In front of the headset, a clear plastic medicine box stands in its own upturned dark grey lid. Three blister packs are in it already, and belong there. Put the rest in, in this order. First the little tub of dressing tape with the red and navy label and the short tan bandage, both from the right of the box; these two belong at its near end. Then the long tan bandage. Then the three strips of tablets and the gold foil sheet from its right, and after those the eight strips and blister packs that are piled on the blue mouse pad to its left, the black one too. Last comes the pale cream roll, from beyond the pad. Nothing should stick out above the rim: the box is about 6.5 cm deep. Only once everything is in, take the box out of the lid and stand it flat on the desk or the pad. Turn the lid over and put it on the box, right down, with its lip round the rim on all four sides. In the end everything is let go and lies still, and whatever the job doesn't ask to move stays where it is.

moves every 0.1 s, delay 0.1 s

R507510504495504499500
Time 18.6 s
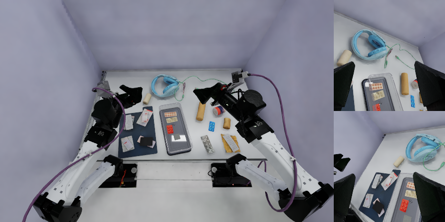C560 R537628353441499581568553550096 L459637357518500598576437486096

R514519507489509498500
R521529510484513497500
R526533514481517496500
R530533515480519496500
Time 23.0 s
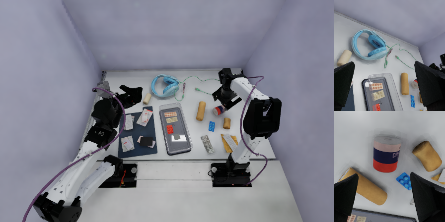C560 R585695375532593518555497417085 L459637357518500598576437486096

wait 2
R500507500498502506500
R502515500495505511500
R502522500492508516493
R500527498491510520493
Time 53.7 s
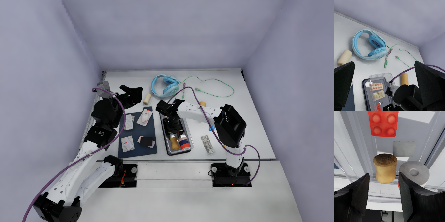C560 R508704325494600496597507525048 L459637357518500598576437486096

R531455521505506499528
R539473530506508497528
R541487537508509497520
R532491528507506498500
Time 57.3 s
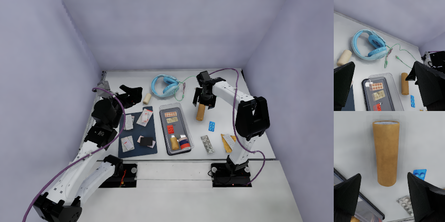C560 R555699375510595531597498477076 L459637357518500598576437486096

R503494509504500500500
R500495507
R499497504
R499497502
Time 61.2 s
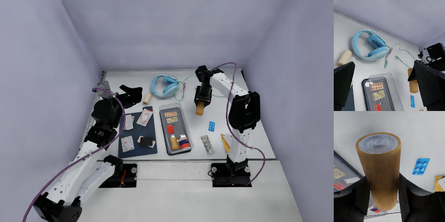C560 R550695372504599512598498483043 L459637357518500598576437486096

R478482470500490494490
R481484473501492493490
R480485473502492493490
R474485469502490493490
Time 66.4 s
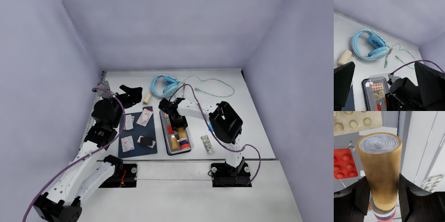C560 R520713340515597517595481525042 L459637357518500598576437486096

hold
hold
R498501500499500501514
R497501500499500501511
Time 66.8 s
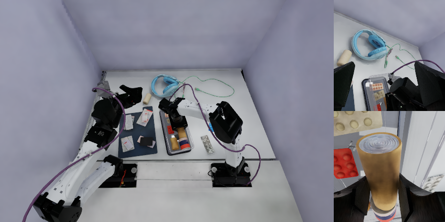C560 R520712340515597517595481525043 L459637357518500598576437486096

R497498499499500501509
R499496499
R500484498
R501472498
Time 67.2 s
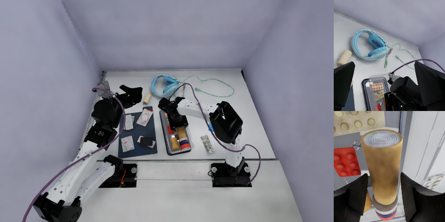C560 R519711341515598516595481525053 L459637357518500598576437486096

R499456498
R499447497
R508449491
R518456484498499499500
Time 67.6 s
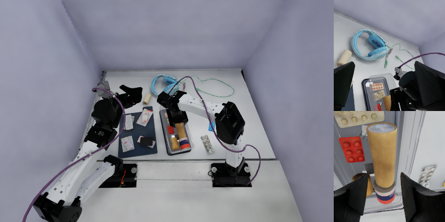C560 R517698342512598518595483525053 L459637357518500598576437486096

R534476477497499499524
R543491475497498501524
R548504475497498502517
R533510485498498502500
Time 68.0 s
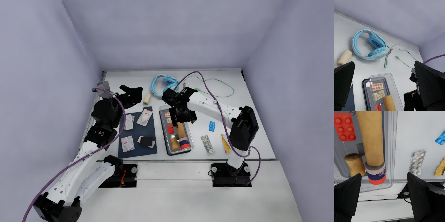C560 R526687335510598518595485526076 L459637357518500598576437486096

R528511492500498504500
R527513493501498506500
R536515487501497506500
R528510492501498505500
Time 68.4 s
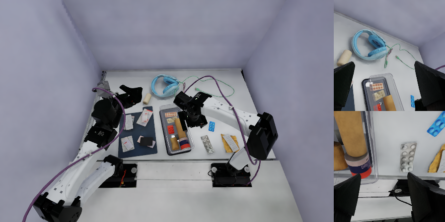C560 R537688330507598518595488527076 L459637357518500598576437486096

R525509493502497506500
R526513493501497506500
R536519487500497505500
R528514490499497504500
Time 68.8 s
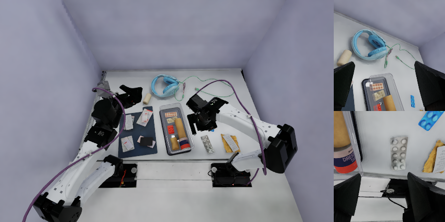C560 R548688326502598520596493528076 L459637357518500598576437486096

R518522495500496504500
R511531498500496503500
R512540496498497502500
R511536498499498502500
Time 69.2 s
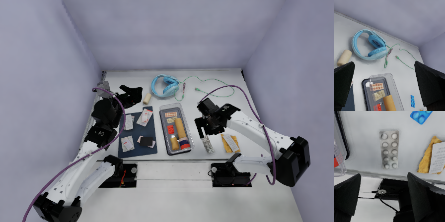C560 R556693322498598520595496530076 L459637357518500598576437486096

R505526503501498504500
R502522505502498504500
R501521504501499503500
R501520503
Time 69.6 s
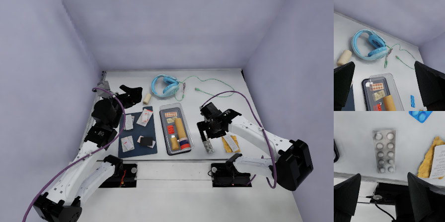C560 R559699321496598520595497531076 L459637357518500598576437486096

R501520503
R501519502
R502519502
R503519501
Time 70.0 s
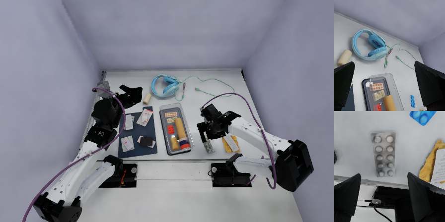C560 R559702321496598520595498531076 L459637357518500598576437486096

R502516502
R501513502
R500511502
R500511501
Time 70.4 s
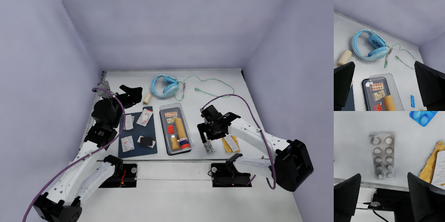C560 R560703321495598520595498531076 L459637357518500598576437486096

R501511501
R501511500
R501509500
R500506501
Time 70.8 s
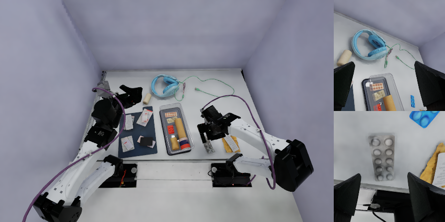C560 R560705321495598520595499531076 L459637357518500598576437486096

R499504501
R500502500
hold
hold
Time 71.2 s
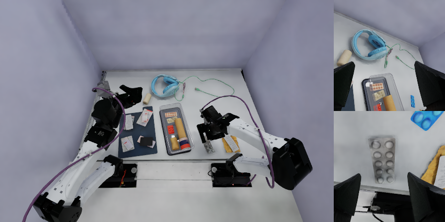C560 R559706321495598520595499531076 L459637357518500598576437486096

hold
R500509495496499499500
R500516492493499498500
R500519491492499498500
R499518494495500499500
R498514498
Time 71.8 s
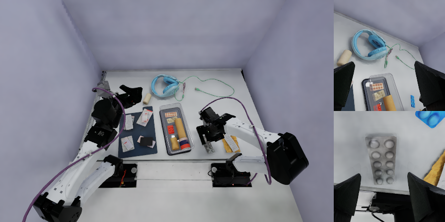C560 R560711319497599513595499531076 L459637357518500598576437486096

R497512500500500501500
R497510501
R497508501
R497507501
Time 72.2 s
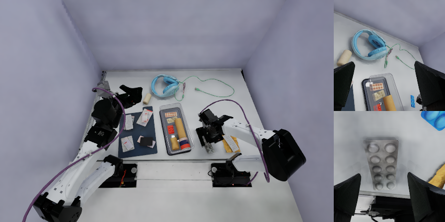C560 R560715318497599512595499531076 L459637357518500598576437486096

R498508501
R498509501
R498507500
R498504501
